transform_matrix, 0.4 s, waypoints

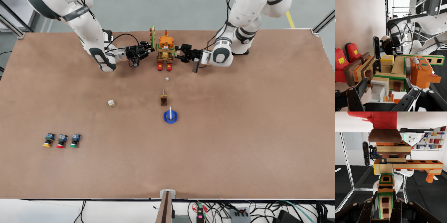R 127 -85 164, 1 97 26, -100 2 -3, 32. L 135 57 131, -25 -97 -3, 0 -4 100, 79. Camera 826 28 928, -33 -2 -94, 0 100 -2
right matrix: 0.030 -0.999 0.011 0.127 0.257 0.019 0.966 -0.085 -0.966 -0.026 0.257 0.164; gripper: 0.032
left matrix: 0.969 0.001 -0.248 0.135 -0.248 -0.036 -0.968 0.057 -0.010 0.999 -0.034 0.131; gripper: 0.079

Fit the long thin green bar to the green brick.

right matrix: 0.023 -1.000 0.020 0.125 0.213 0.025 0.977 -0.092 -0.977 -0.018 0.213 0.152; gripper: 0.000
left matrix: 0.970 0.005 -0.244 0.135 -0.244 -0.029 -0.969 0.050 -0.012 1.000 -0.027 0.142; gripper: 0.078
